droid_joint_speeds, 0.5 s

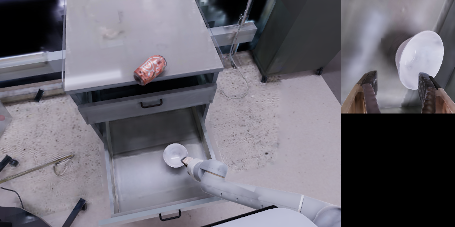R joints -55 62 76 109 -86 42 -55, 441 -164 -395, 47 21 -85, 78 34 52, 56. Camera 157 -10 672, 47 -13 -87, -26 -97 0

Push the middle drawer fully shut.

[-0.35, -0.38, 0.29, 0.38, 0.38, 0.03, 0.19, 0.66]
